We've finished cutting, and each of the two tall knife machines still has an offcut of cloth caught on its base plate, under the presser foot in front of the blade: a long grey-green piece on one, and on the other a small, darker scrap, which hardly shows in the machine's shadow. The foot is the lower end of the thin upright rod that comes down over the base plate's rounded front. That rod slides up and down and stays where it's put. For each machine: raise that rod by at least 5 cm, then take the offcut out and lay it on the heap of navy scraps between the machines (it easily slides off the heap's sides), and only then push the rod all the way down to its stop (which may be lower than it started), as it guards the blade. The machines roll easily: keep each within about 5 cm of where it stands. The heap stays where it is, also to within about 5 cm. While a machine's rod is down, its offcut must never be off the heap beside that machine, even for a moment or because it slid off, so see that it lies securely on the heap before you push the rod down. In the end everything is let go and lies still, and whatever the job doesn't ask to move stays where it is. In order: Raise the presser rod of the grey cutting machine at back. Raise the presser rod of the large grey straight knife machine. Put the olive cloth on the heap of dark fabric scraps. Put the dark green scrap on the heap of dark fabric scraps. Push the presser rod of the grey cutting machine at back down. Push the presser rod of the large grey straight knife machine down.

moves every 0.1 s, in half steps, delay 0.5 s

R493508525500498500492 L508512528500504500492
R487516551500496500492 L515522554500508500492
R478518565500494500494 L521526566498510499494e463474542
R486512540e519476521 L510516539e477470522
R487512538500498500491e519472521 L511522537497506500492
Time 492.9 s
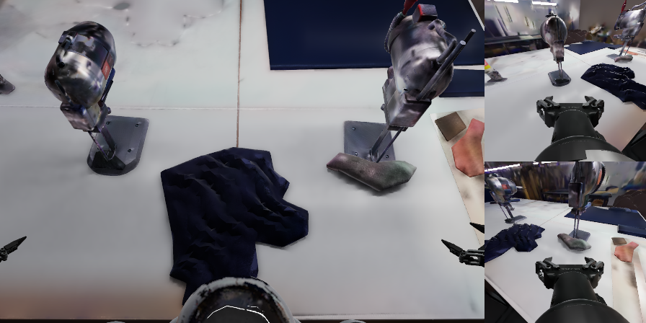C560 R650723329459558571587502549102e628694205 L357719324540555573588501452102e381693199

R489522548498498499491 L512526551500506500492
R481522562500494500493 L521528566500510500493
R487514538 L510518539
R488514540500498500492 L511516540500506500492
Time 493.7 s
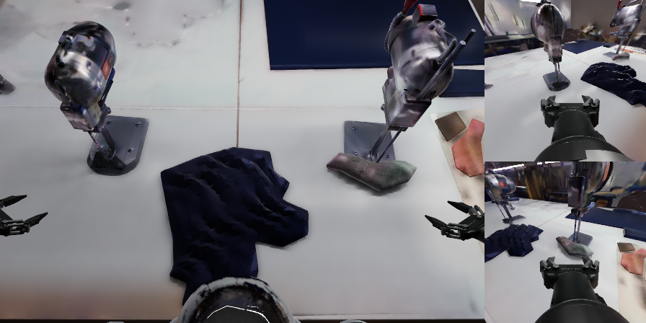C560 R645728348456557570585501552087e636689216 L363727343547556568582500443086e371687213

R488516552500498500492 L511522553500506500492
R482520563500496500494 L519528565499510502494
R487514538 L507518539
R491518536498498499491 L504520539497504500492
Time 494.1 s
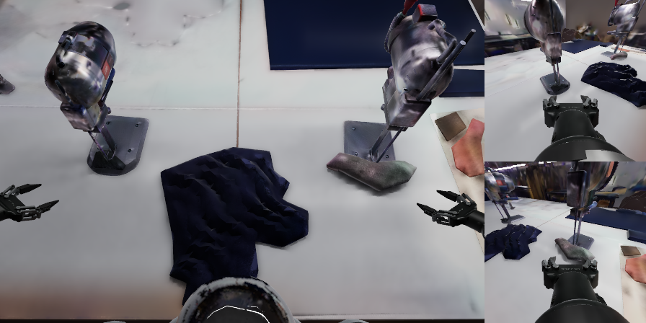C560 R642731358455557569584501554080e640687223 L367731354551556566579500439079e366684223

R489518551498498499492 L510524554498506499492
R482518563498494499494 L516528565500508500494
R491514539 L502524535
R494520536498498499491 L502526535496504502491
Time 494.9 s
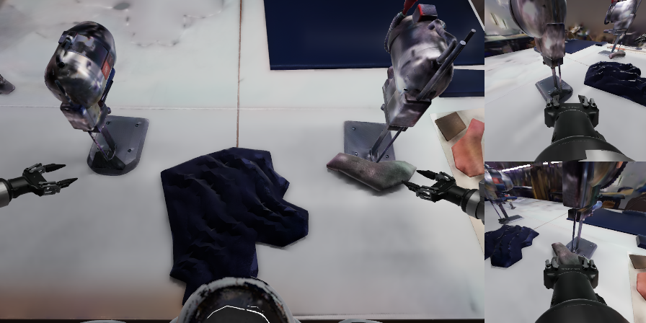C560 R637736378452557567581501558064e645676244 L373740375557556560573499431064e361672250

R496516527498498499492 L502516530499504502492
R494514529498498499494 L509514530500504500494
R495516522 L502514523
R497514516 L499512517500502500500
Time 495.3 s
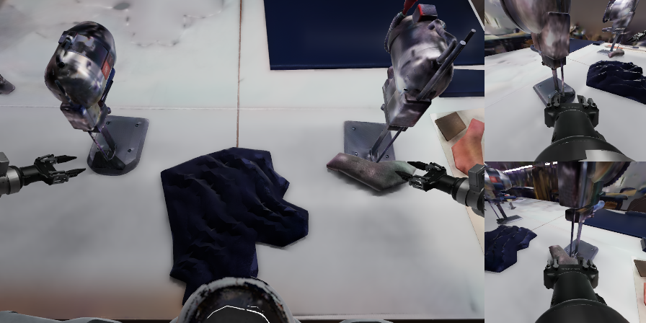C560 R634739387451556566580501559056e646671254 L376743385560556557569499428056e362667263

R497510513 L502506517
R498508512500498500500 L501504514
R498508512 L501504511500502500500
R500510510 L503504513
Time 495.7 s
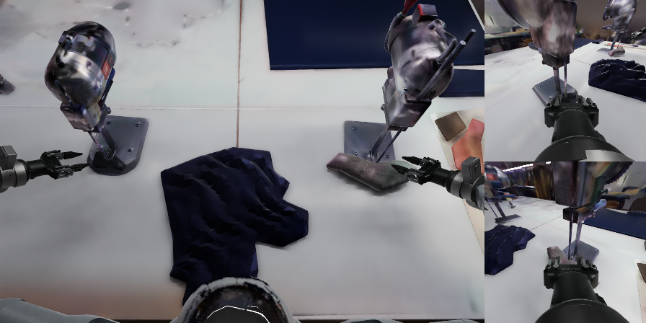C560 R633741393450557566580501560049e645667262 L377746390561556555567499426049e365666273

R498508509 L501504514
R498506506 L500504510
R500506503 L502502504
R500504500
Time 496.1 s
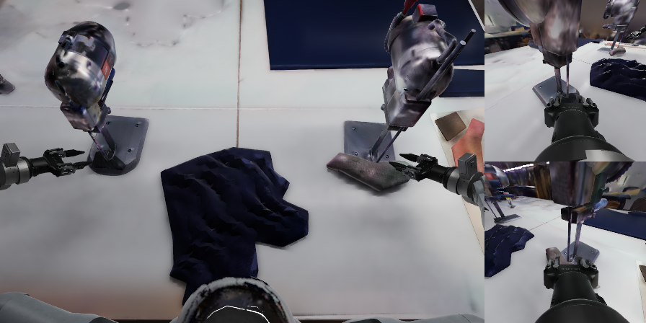C560 R632742396450556565579501561049e645666266 L378748393562556554567498425049e366666277

hold
hold
R490520512 L517514511500502500500
R480536525 L533530522
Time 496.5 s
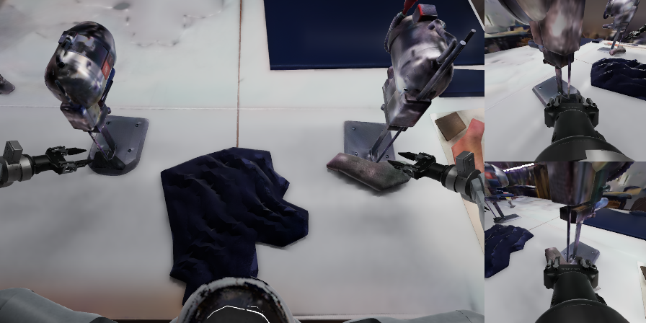C560 R632743397449557565579501561049e644665269 L378749395562556554566499425049e367667281

R473546530 L541538529
R475542531 L538536529
R477536531 L533532527
R480530528 L528526523
R489514517501498498492 L513514513500502500492e514500524
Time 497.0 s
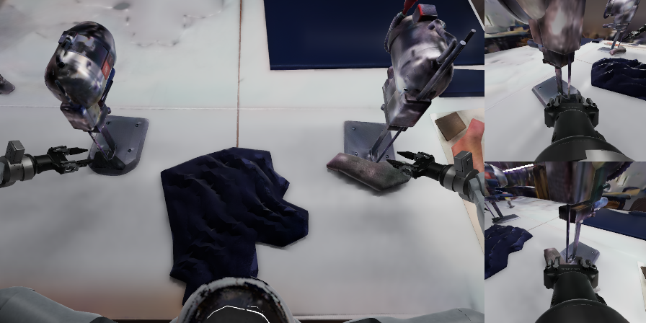C560 R631745399449556566579501561049e643665271 L380751397563556554566499425049e368667282

R496504505500498500492 L503504505500502500492e509496515
R502498501500500500484 L494502501499500502484
R500498503500500500484 L497500500499500502484
R499498502500500500484 L498502499500500500484
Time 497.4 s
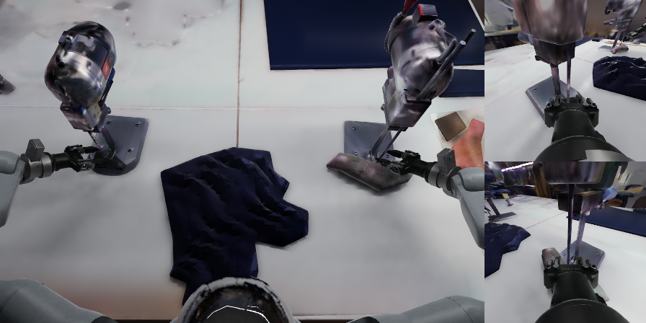C560 R625752405449557565579501561049e641666280 L388758402563556553565498424049e371669289

R499498502500500500484 L498502499500500500484
R499500502500500500484 L498502499500500500484
R499500502500500500486 L500500500500500500486
R500500500500500500489 L500500500500500500489
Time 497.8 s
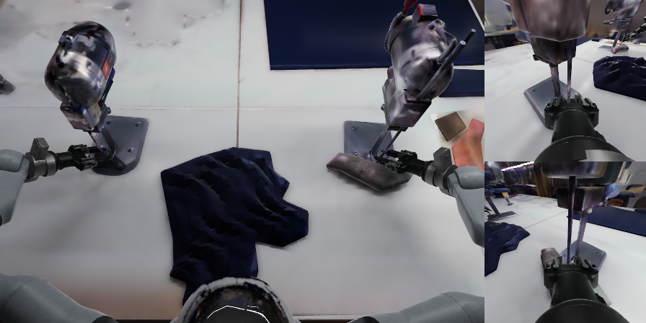C560 R625753407449557565579501562035e640666282 L389759404564556553565498424035e372670292

R500500500500500500491 L500500500500500500491
R500500500500500500493 L501500498500500500493
R500500500500500500495 L500500500500500500495
R500500500500500500495 L500500500500500500495
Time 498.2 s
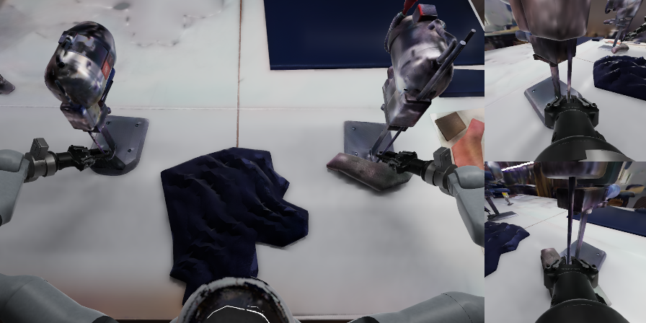C560 R625753407449557565579501562014e640666282 L389759404563556553565498424014e372670292

R500462500 L500462500
R500426500 L500424500
R499396502 L502400501
R498388506 L502400501
R498422509 L503436503
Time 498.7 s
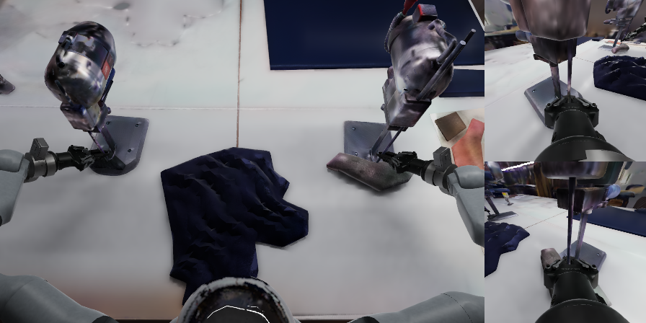C560 R625753407449557565579500562009e640666282 L389759404563556553565498424009e372669291

R498458509506500502492 L503472503
R498478509 L502492501
R498480509 L502492501
R498480509 L502492501
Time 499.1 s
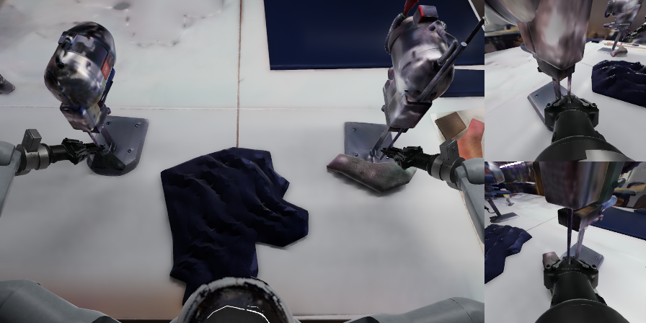C560 R625742406450559563579501562009e642664278 L389746403563558552565498424009e370664287

R498480509 L502492501
R498482509 L502492501
R498486509 L502492501
R499488507 L502492501
R498488506 L502492501
R499492504 L502492501
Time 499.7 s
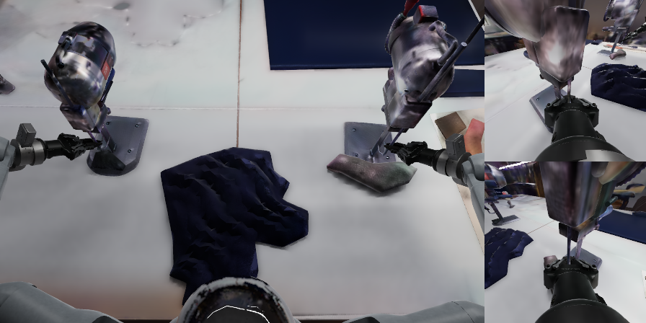C560 R625737406450559563579501562009e642663275 L389741403563557552565498424009e369662285

R500496503 L500492503
L500492503
L503492503
L503492503
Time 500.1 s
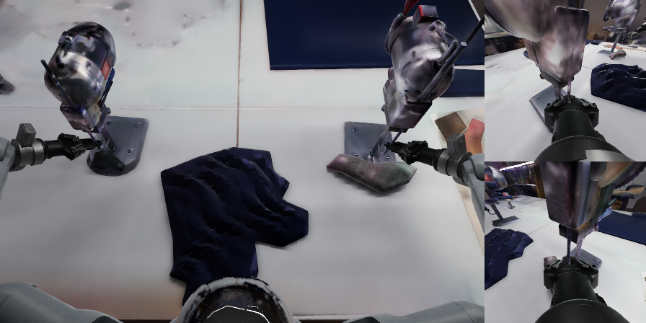C560 R625736406449558564579501562009e642663275 L389741403563557552565498424009e369662285

R500502500500500500528 L500492503501500498528
R500502500500500500528 L502494501501500498528
R501510496497500497523 L500500503500500500522
R504528485494500498507 L498506499499500502506
R502522488 L498506499
R502514491 L498506499
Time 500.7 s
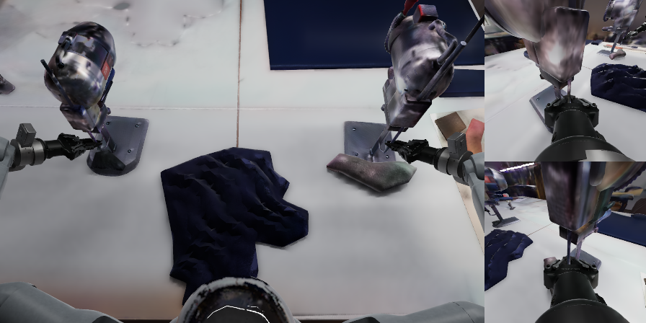C560 R625734407449556565579500562010e642662275 L389741403563557552565498424011e369662284

R501508493 L498504499
R500504497
R516502477497492497500 L478502482496502505500
R532502454494484495500 L459502464495506509500
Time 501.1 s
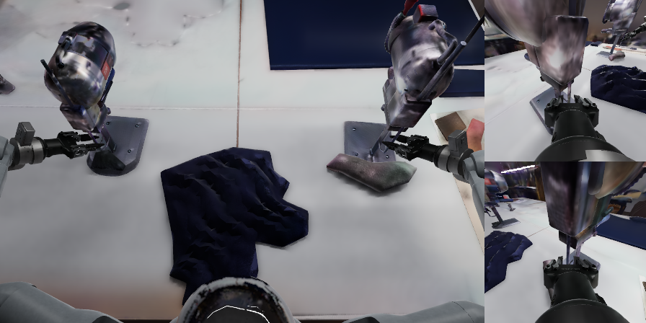C560 R624733408449556565579500562035e642662275 L389739404564556553565498424035e369662284

R545504454494478492520 L448504465493510512518
R542506462495474491520 L450510469490514515518
R534522471496472489533 L456524487489516520533
R532534474493472489523 L457538496489514520523
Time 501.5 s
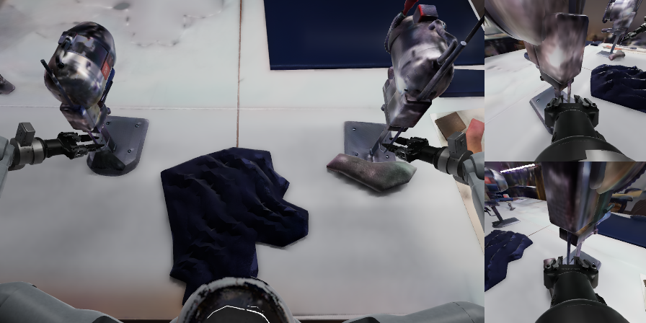C560 R624735405447558562577501564035e642662275 L388740402564558551564498423035e369662285

R526544480492474491534 L466544503489512517534
R520540491495478491524 L471538507490510515523
R515534494496484492515 L477530509494508513515
R508516499498492496500 L484514507498504506500
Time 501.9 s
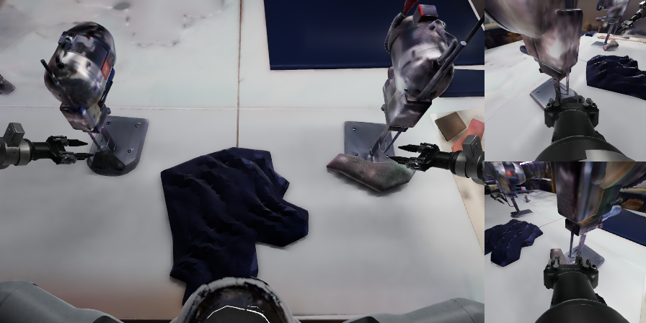C560 R630736397441562551565500576054e641662279 L380742396562566543557499418053e371662287

R506512499498492496510 L486512504496502505510
R504512498498490496509 L488514505498504506510
R504514501500492497507 L494512508498506506508
R504512501498492499500 L492512504498504506500
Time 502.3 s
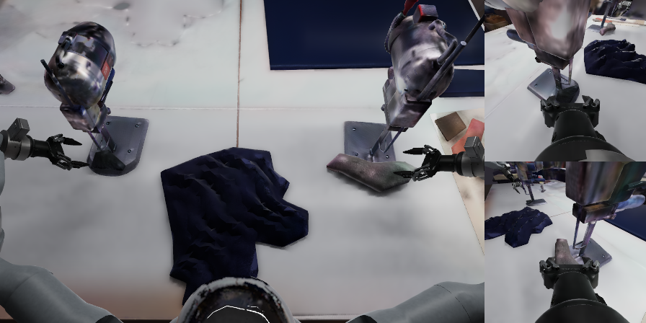C560 R634744393436568537550500587090e636664291 L375750397558576531549499413089e377665299

R504512498498492499500 L491508505
R503510503500494497500 L492510504497502503500
R504510501500494497500 L493512502496504505500e528528528
R502506501 L495506506
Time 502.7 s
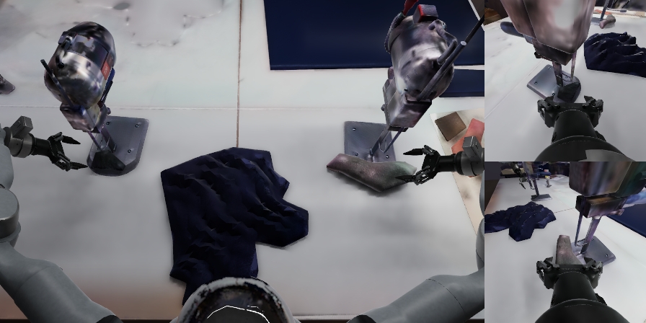C560 R635747392436570531544500590100e634667296 L373753398555579528546498411100e381668304

R500504500 L489502501
L494500501
hold
hold
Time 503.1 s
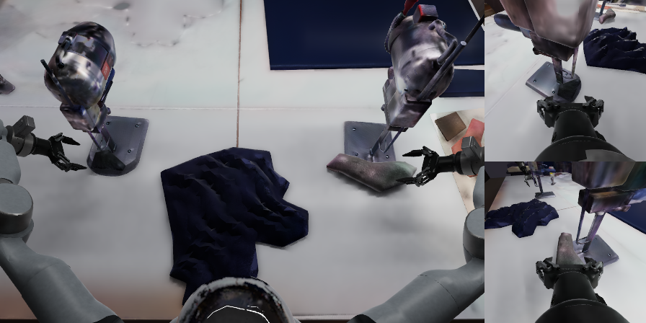C560 R635749391435571527539501592101e631670301 L372756398554581525544498410101e384672308

hold
hold
hold
hold
